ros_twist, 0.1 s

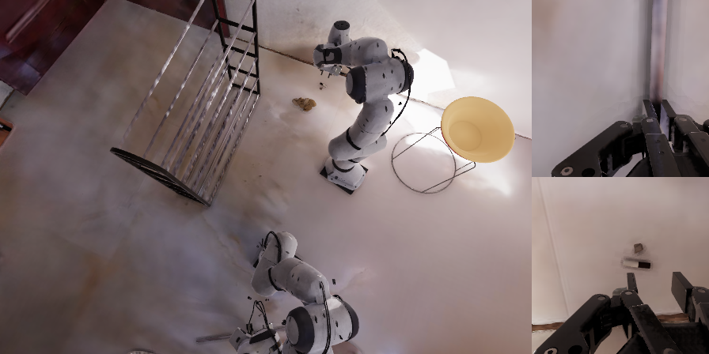R 349 -669 145, 0 0 -100, 98 19 0, 38. L -121 641 13, 0 0 -100, -69 73 0, 11. Camera 59 282 1468, 15 -20 -97, -80 -59 0

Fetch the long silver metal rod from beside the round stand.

right_twist: {linear: {x: 0.000, y: 0.000, z: 0.000}, angular: {x: 0.00, y: 0.00, z: 0.00}}
right_gripper: {position: 0.039}
left_twist: {linear: {x: 0.036, y: 0.023, z: 0.093}, angular: {x: 0.01, y: -0.02, z: 0.01}}
left_gripper: {position: 0.000}
